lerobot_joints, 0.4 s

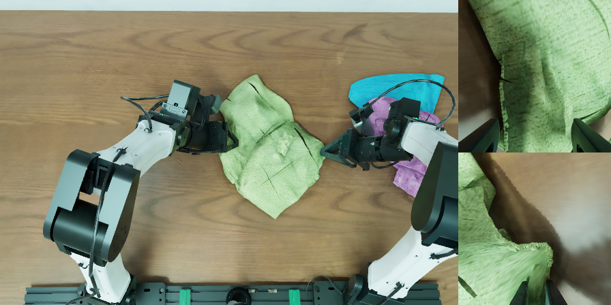R joints -15 111 58 -37 -46 -2, 331 -215 26, 19 69 -69, -15 -68 -72, 10. L joints -21 109 61 -19 34 -20, 348 28 47, 14 -63 -76, -16 -77 61, 51. Camera 20 36 908, 33 -2 -94, -1 -100 2
{"right_j1.pos": -14.8, "right_j2.pos": 111.4, "right_j3.pos": 58.2, "right_j4.pos": -37.2, "right_j5.pos": -45.6, "right_j6.pos": -2.0, "right_grip.pos": 11, "left_j1.pos": -20.5, "left_j2.pos": 108.9, "left_j3.pos": 61.4, "left_j4.pos": -18.8, "left_j5.pos": 34.5, "left_j6.pos": -19.9, "left_grip.pos": 56}

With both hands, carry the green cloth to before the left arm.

{"right_j1.pos": -14.8, "right_j2.pos": 109.8, "right_j3.pos": 58.1, "right_j4.pos": -37.3, "right_j5.pos": -46.4, "right_j6.pos": -1.3, "right_grip.pos": 0, "left_j1.pos": -21.1, "left_j2.pos": 110.6, "left_j3.pos": 59.2, "left_j4.pos": -16.2, "left_j5.pos": 33.6, "left_j6.pos": -20.5, "left_grip.pos": 53}
